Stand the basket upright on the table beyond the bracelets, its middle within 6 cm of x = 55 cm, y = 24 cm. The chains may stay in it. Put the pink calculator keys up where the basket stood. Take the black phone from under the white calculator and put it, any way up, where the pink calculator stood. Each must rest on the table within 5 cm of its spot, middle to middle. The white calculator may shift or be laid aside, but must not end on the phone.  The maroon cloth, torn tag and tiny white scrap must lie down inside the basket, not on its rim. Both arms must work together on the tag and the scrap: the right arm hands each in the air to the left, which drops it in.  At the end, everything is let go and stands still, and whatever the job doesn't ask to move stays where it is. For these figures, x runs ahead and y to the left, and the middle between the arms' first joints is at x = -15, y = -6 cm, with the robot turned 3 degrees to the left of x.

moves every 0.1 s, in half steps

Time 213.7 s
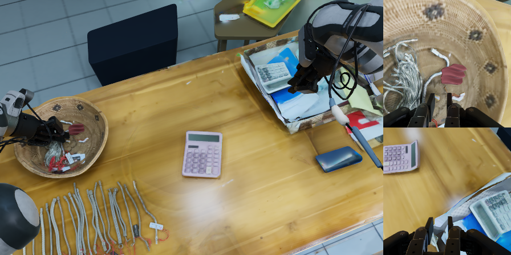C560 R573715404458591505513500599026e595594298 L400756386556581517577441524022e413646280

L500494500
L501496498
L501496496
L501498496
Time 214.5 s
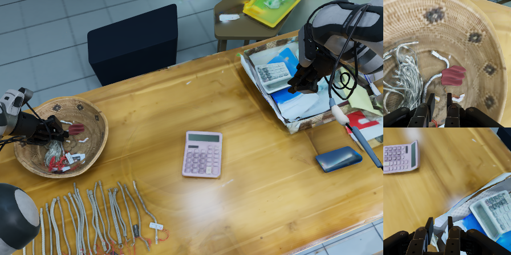C560 R573715404458591505513500599026e595594298 L399755387556581518577441524022e412646280

L456440479
L459406471498502501500
L468380466
L481366438491502516500
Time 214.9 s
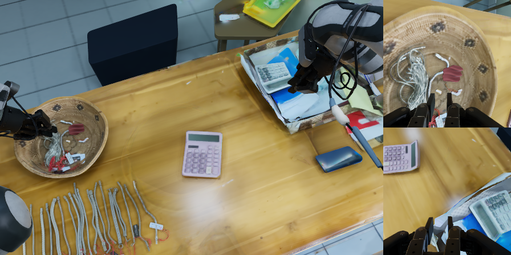C560 R573715404458591505513500599026e595594298 L393745386554582518578443524022e412641277

L491364412487502530500
L501380392483502537500
L506396383482500539500
L510426397486498531500
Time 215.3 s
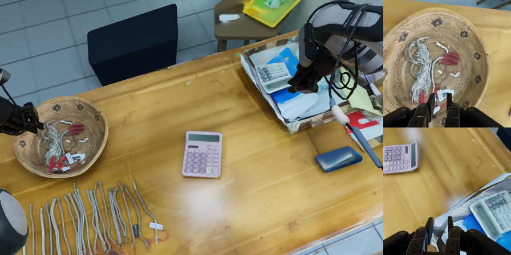C560 R573715404458591505513500599026e595594298 L391727378540591512587458526022e418624271

L509452413491498522500
L507478433494498513500
L504494451496498507500
L502502465
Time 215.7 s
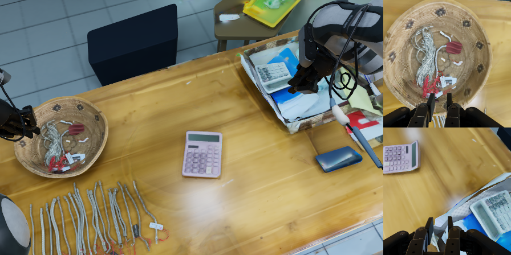C560 R573715404458591505513500599026e595594298 L392722371534593510589464527022e423615267

L502502473
L500500479
L501496482
L501494484
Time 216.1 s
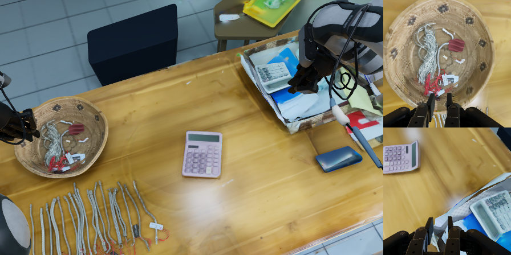C560 R573715404458591505513500599026e595594298 L391723369533594509589465528022e424614266

L503494488
L502494492
hold
hold
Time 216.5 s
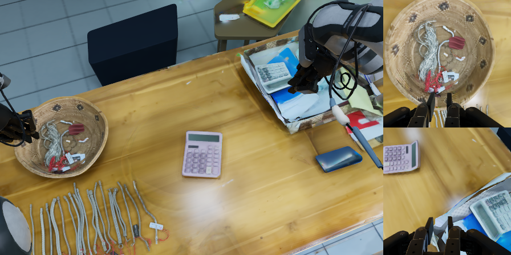C560 R573715404458591505513500599026e595594298 L392722368533594509590466529022e425612265

L501504504
L501504504
L500504506
L500502506
L500502506
L500502506
L500502506
L498502506
L498502506
L498502506
L498502506
L498502506
L498502506
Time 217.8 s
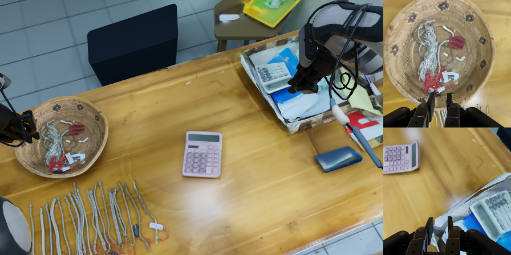C560 R573715404458591505514500599026e595594298 L392722368533594509590466528022e425613265

L499500504
hold
hold
hold
